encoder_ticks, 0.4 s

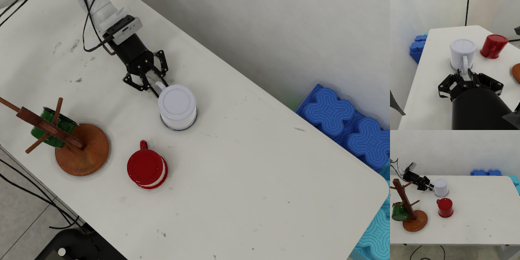R joints 23 44 137 -50 -178 79 85, 622 132 34, 12 -86 -50, -99 -14 0, 36. Camera 525 -193 885, 13 20 -97, 84 -55 0
2313,2552,3606,1477,19,2950,3014,36

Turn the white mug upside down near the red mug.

2333,2545,3602,1553,14,3042,3028,36
